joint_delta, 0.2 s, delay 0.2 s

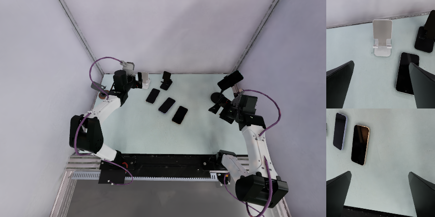R joints -12 54 48 -41 -21 24, 255 -281 185, 70 22 -68, -24 -82 -51, 86. L joints -12 92 64 10 0 0, 483 210 226, 94 -18 -28, -19 -98 0, 86. Camera -116 13 856, 51 2 -86, 1 -100 -2

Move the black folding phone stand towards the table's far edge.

done
